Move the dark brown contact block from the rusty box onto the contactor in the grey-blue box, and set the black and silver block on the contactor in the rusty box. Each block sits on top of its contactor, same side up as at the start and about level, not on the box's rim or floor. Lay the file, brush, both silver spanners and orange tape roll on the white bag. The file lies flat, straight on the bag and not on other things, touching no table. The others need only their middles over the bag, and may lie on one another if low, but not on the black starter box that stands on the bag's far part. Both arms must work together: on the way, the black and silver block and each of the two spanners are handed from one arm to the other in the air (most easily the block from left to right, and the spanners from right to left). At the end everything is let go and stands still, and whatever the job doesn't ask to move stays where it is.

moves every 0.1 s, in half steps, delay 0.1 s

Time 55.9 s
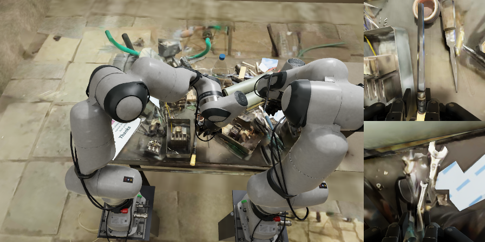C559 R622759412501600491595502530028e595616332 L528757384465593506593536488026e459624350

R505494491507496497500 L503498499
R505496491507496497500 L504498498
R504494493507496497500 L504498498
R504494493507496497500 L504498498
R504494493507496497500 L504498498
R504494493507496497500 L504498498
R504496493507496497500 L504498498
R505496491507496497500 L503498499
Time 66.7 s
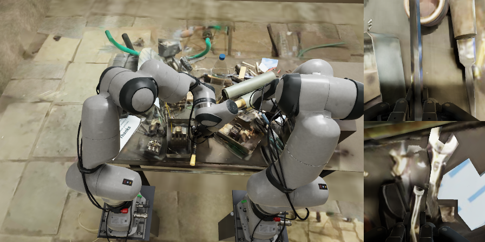C559 R623778410502600495595499532017e596622344 L521777389461592507591539487018e462634361

R498498499498502499483 L500500500498500499483
hold
hold
hold
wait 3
R502498497
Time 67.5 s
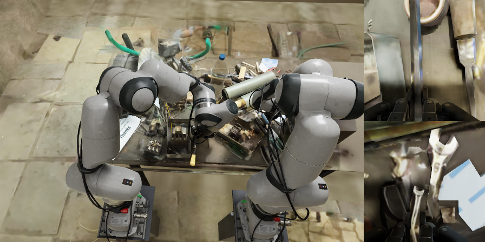C559 R622778411502600495595499531017e596622344 L521777389461592507591539488018e462634361

R505498496
R505498496
R504498498
R504500498
hold
L498500496
L498500496
L499500495
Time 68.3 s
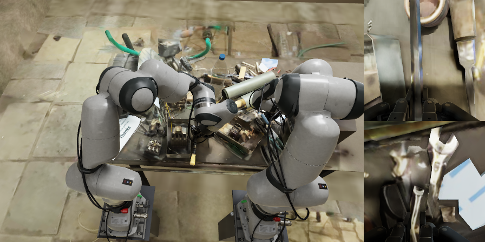C559 R623778410503600494595499531017e596622344 L521777390462592506591539487018e462634361

L499500495
L499500495
L499500495
L500500496
hold
hold
